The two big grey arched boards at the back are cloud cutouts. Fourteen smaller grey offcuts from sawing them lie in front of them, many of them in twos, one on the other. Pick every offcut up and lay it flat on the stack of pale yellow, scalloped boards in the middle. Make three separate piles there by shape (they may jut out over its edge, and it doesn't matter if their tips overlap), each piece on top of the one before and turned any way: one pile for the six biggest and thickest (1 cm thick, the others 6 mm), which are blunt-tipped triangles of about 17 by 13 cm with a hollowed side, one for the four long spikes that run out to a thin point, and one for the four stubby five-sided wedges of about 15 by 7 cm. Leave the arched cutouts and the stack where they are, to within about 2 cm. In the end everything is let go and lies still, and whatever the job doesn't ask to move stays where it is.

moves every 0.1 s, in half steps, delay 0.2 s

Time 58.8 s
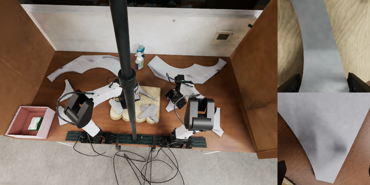C561 R562720346500600500568500427094 L478714341500600502540501408056

L493502493
L493502493
L493502493
L495502492
L497500494
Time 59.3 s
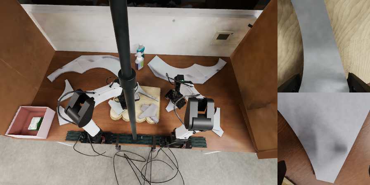C561 R561720346500600500568500427094 L477715341500600501542501409056

L500498496
L500498496
L500496498
L502496498
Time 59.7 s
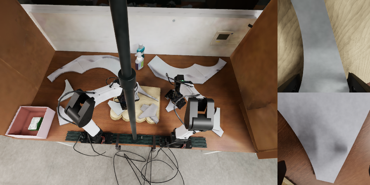C561 R561720346500600500568500427094 L477716341499600500542501409056

L502496500
L502494500
L502496500
L502496500
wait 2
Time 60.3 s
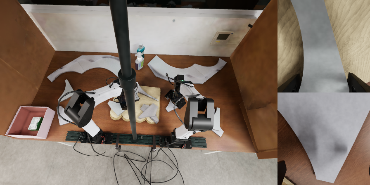C561 R561720346500600500568500427094 L477715340500600500543500410056

hold
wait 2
R498518498 L498512498
R498536498 L496524496
R497544494 L498530496
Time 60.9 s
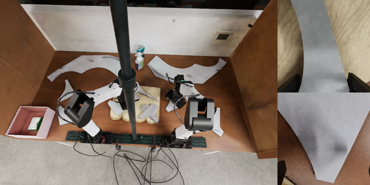C561 R561721346500600501568500427094 L477715340500600500543500410056

R499546492494500503500 L498530498
R499534494 L502524502
R500526496 L502522504
R500514498 L502516504
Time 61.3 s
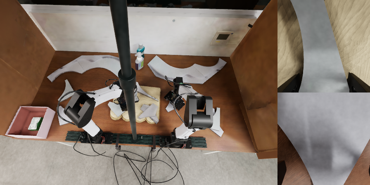C561 R561727347500600501569501427094 L476719340501600501543500410056

R500510498 L500516500
R500506498 L498516498
R500506498 L498516498
R500504498 L500516500
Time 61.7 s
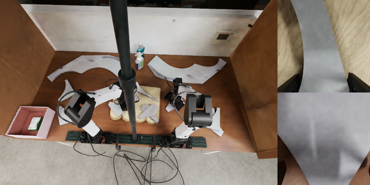C561 R561729347500600501569501427094 L477719340501600501543501410056

R500504498 L500516500
R500504498 L500512500
L500506500
hold
hold
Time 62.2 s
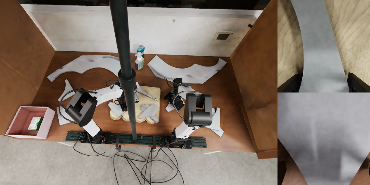C561 R561729346500600500569500427094 L476721340500600500543500410056

hold
hold
hold
R500500500500500500460 L500500500500500500530
R500500500500500500460 L500500500500500500530
